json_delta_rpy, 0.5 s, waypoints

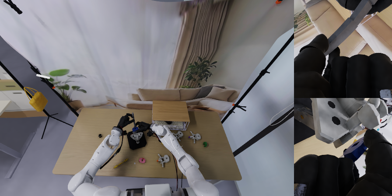R 546 115 181, -32 93 -15, -88 -24 41, 38, tips -5 -120 210, 7 -165 203, -20 -127 106, -7 -125 94, 13 -116 90. L 585 135 311, 24 -97 2, 97 24 -11, 14, tips -10 141 204, 5 157 195, -19 130 105, -5 128 94, 12 123 87. Camera -52 61 1270, 67 -4 -74, -5 -100 1

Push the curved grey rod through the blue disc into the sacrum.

{"right": {"position": {"x": -0.5, "y": 0.1, "z": -0.8}, "rotation": {"roll": 0.0, "pitch": 0.0, "yaw": -0.1}, "grip": 0.25, "thumb": {"thumb_x": -0.8, "thumb_y": 0.4, "thumb_z": 0.2}, "index": {"index_x": -0.3, "index_y": -0.6, "index_z": 0.3}}, "left": {"position": {"x": 0.0, "y": 0.0, "z": -8.0}, "rotation": {"roll": 0.5, "pitch": 1.6, "yaw": 0.1}, "grip": 0.00, "thumb": {"thumb_x": -0.5, "thumb_y": -0.3, "thumb_z": 0.2}, "index": {"index_x": -0.3, "index_y": 0.7, "index_z": 0.5}}}
